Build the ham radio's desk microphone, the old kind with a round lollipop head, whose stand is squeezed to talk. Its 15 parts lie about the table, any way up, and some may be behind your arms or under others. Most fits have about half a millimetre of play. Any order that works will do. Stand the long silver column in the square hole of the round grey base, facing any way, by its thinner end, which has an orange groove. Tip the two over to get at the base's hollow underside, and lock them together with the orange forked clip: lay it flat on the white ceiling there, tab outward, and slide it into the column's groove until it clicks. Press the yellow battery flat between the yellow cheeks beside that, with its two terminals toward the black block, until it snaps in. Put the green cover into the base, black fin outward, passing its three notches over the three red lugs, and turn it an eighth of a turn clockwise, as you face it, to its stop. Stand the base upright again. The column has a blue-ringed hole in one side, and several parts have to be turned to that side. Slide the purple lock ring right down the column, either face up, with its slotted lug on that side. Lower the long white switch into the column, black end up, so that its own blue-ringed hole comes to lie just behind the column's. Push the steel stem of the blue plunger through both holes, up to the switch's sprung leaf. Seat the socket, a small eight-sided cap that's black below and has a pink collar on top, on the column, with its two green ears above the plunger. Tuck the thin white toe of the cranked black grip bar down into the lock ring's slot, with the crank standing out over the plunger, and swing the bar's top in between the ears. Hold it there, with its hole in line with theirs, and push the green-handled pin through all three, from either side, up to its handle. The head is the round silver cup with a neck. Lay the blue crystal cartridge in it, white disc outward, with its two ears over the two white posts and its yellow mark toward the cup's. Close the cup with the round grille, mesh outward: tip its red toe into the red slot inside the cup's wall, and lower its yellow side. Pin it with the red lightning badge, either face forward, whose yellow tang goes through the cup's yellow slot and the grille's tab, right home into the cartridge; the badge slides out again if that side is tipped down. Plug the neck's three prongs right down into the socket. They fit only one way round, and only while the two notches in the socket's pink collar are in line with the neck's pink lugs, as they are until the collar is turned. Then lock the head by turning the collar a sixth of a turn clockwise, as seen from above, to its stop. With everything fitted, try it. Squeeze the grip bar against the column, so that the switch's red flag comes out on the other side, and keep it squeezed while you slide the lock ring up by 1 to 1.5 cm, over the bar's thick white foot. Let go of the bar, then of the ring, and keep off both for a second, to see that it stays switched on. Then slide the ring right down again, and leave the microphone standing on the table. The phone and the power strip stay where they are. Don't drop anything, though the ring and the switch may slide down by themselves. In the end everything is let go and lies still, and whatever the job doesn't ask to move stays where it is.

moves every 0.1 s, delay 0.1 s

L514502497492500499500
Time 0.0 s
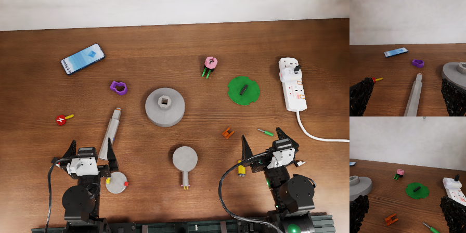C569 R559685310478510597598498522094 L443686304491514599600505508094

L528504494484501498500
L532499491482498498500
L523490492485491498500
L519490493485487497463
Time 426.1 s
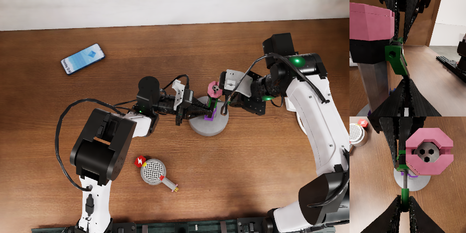C569 R540680329453588509518500598009 L528690327599500483483493402006

R493496500501498502492
R493496500501498503492
R493496500501498503492
R493496500501498503492
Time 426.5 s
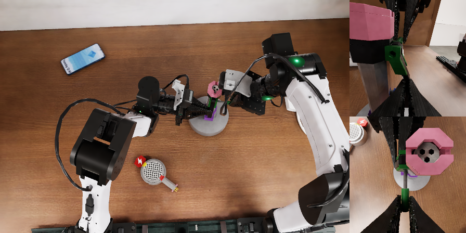C569 R540680329453588509518499598009 L527690327599500483483493402006

R494496500501498503492
R495497500500499503492
R495497500500499503492
R495497500
R495497499
R496497499
R496497499
R496497499
R496497499
R496498499
R497498499
R497498499
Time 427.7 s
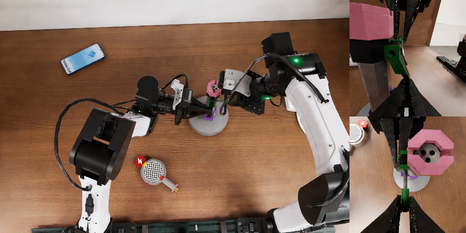C569 R539679330453588509517499598009 L527690327599500483483493402006

R497499499
R497499499
R498499499
R498499499
R497499499
R497499499
R498499499
R498499499
R500498499
R503498498
R504497498
R507497498499501501492
R510497497
R514501497
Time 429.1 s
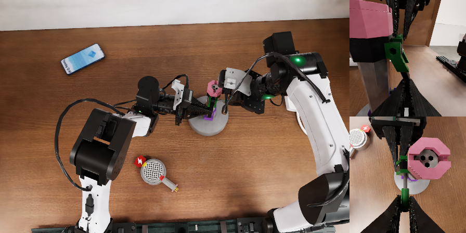C569 R538678330449586509516499599009 L527690327599500483483493402006

R514500498
R513500498500502497492
R513501498500502497492
R513501498500502497492
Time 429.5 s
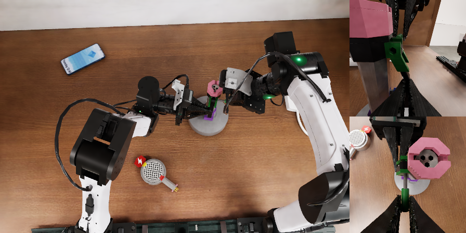C569 R538678330448585509516500599009 L527690327599500483483493402006

R513501498500502497492
R511501497500502497492
R510500498500502497492 L498500501
R508500498500502497492 L497500501
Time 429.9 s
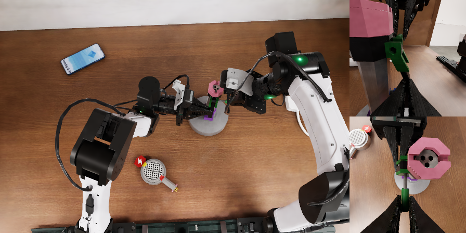C569 R539678329448585508516500599009 L528690327599500483483493402006

R507500499500502497492 L498500500
R505501499501501497492
R504501499501501497492
R504504500500501497492
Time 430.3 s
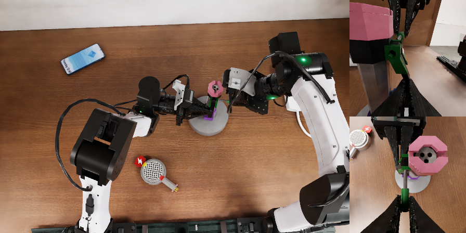C569 R540677329448585509517500599009 L528690327599500484484493402006

R504507500498501496492
R504509500498501496492
R504508501498500497492
R503508501498501497492
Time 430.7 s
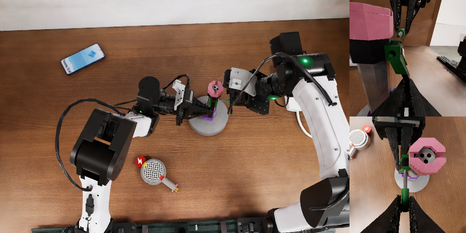C569 R541676329449585510517498599009 L528690327599500484484493402006

R502507501
R501506500
R501506500
R500505500
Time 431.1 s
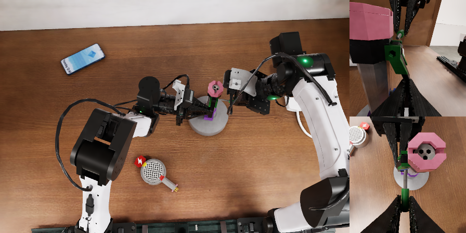C569 R541677329451586511517498598009 L528690327599500484484493402006

R500504500
hold
hold
hold
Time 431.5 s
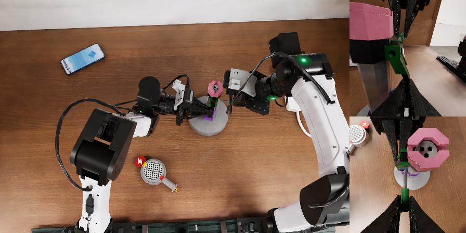C569 R541678329451587509518499598009 L528690327599500484484493402006

hold
R500500499
R501501499
hold
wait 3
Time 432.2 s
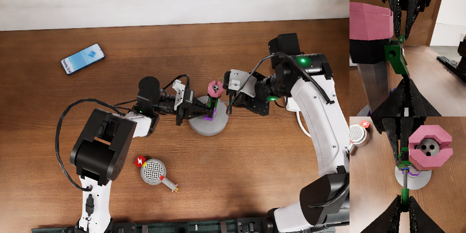C569 R541679329451587509518500598009 L528690327599500484484493402006

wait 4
R498499501501497501492
R496500503501495502492
R496500503502495502492
R496499504502496502492
R497497503502497502492
R497497503
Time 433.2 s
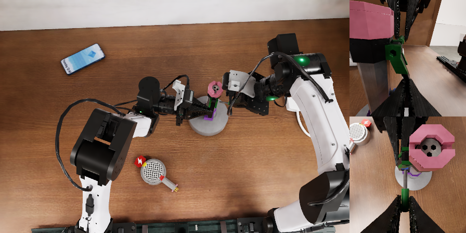C569 R541679329451587507515500599009 L528690327599500484484493402006

R497497503
R497497503
R498497503
R499496503
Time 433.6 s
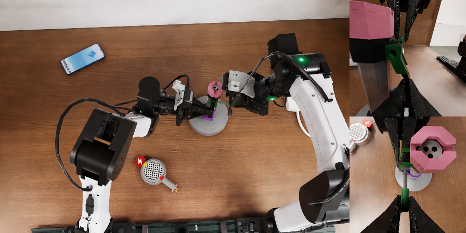C569 R541680329450586507514500599009 L528690327599500484484493402006

R499496503
R500497502
R500498501
hold
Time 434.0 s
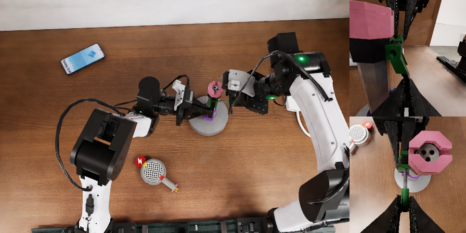C569 R540679329449586507513499599009 L528690327599500484484493402006

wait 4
R499500499
hold
R498500499
R498500498
R498500498499500500492
R499501498
hold
R500501500499501499492
R500502500
R500501501
R500501502
R499500502500501499492
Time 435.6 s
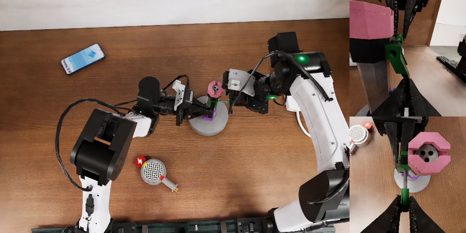C569 R540678330449586508513499599009 L528690327599500483483493402006

R498500501
R497500500500501500492
R496500499
R497500498
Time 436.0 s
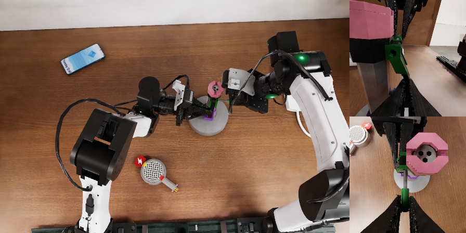C569 R540678330449586508513499599009 L528690327599500483483493402006

R497501498
R497501498
R496501498
R495501499
R494501499
